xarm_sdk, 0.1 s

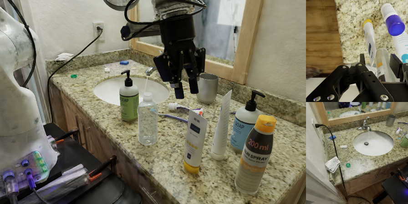R 275 -340 206, -6 -32 -94, 99 -17 -1, 45. Camera -100 -578 400, 66 60 -45, 68 -73 1
arm.set_servo_cartesian([274.8, -339.7, 205.9, -179.4, 19.2, 80.4])
arm.set_gripper_position(432)

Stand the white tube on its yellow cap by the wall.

arm.set_servo_cartesian([274.9, -357.0, 206.8, -179.6, 20.0, 78.4])
